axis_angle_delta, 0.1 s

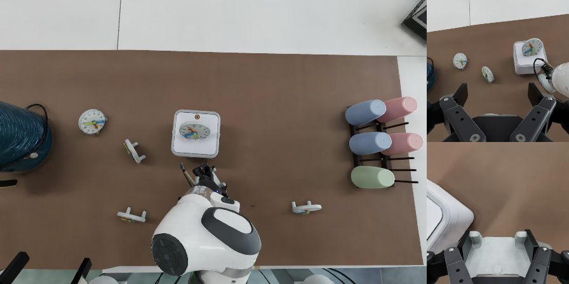R 443 -16 116, 31 -25 -92, -83 -54 -13, 70. L 342 226 449, 67 -4 -75, -12 -99 -5, 86. Camera 467 7 765, 14 -1 -99, 0 -100 1

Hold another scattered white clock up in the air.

right position: 0.1 -0.9 3.3; rotation: 0.87 0.29 0.39 13.8; gripper: 4.8
left position: 0.0 0.0 0.0
